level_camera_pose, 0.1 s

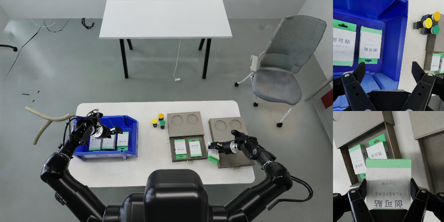R 305 1154 380, -51 84 19, 82 54 -18, 72. L -284 1074 442, 39 89 24, 89 -43 15, 82. Camera 1275, 1 87 49, 100 -1 0
R576788345449584519582554482072 L429769360539589524589457515082

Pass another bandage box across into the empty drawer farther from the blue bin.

R582791346456588520587547487069 L423771363531591526593465511081
